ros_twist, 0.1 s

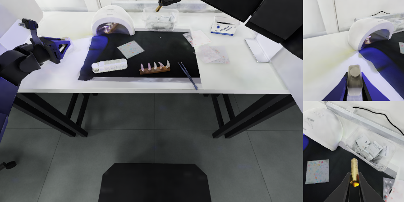R 763 -11 154, 59 33 -74, 51 -86 3, 14. L 684 368 44, 87 -45 -22, -46 -89 -1, 20. Base. Camera 219 24 390, 50 0 -86, 1 -100 1

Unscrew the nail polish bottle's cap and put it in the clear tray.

right_twist: {linear: {x: 0.109, y: -0.001, z: -0.075}, angular: {x: 0.15, y: -0.19, z: -0.34}}
right_gripper: {position: 0.000}
left_twist: {linear: {x: -0.016, y: -0.014, z: -0.044}, angular: {x: 0.01, y: 0.07, z: -0.02}}
left_gripper: {position: 0.008}
cmd_vel: {linear: {x: 0.000, y: 0.000}, angular: {z: 0.00}}
